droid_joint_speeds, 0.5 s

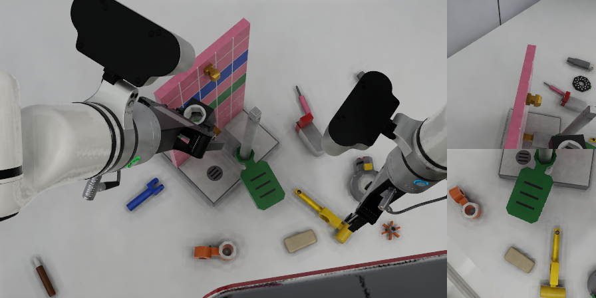R joints 55 73 -158 -102 -106 -56 206, 256 -163 132, 0 12 -99, 71 -70 -9, 49. L joints -72 -62 153 120 -54 -47 299, 344 53 277, 37 -39 -84, -66 -75 5, 30. Camera 100 55 831, 35 -6 -93, -16 -99 0

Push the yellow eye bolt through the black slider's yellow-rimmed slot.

[-0.08, 0.15, 0.04, -0.01, -0.22, -0.17, 0.22, 0.19, -0.18, -0.10, 0.01, -0.14, -0.15, 0.01, 0.15, 1.00]
